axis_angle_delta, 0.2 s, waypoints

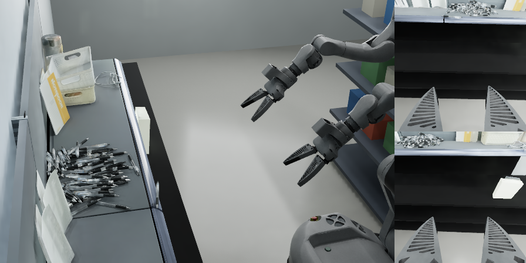R 520 -241 -30, 76 1 -66, -1 -100 -1, 115. L 523 220 -27, 76 -3 -65, -2 -100 3, 113. Base. Camera 1266 1671 1069, -23 -83 -50, -96 27 0

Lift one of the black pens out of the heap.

right position: -0.5 0.8 2.8; rotation: 0.89 0.44 0.08 5.0; gripper: 8.9
left position: -1.3 -0.5 2.7; rotation: -0.26 0.53 -0.80 4.3; gripper: 8.1
